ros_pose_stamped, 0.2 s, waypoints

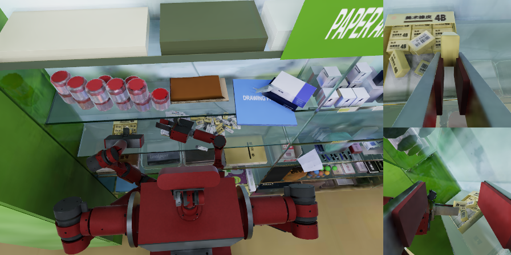R 433 110 159, 35 93 9, 78 -24 -57, 48. L 430 270 70, 71 -2 -70, -3 -100 -1, 10. Camera -160 4 1051, 53 -3 -85, -6 -100 0
right_pose: {position: {x: 0.4329, y: 0.1105, z: 0.1594}, orientation: {x: -0.646, y: -0.199, z: -0.451, w: 0.583}}
right_gripper: {position: 0.0482}
left_pose: {position: {x: 0.4301, y: 0.2701, z: 0.0703}, orientation: {x: 0.922, y: -0.016, z: 0.386, w: 0.004}}
left_gripper: {position: 0.0095}

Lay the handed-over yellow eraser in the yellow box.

right_pose: {position: {x: 0.4327, y: 0.1106, z: 0.1596}, orientation: {x: -0.646, y: -0.199, z: -0.451, w: 0.583}}
right_gripper: {position: 0.0473}
left_pose: {position: {x: 0.4271, y: 0.2729, z: 0.0653}, orientation: {x: 0.924, y: -0.042, z: 0.377, w: 0.044}}
left_gripper: {position: 0.0031}
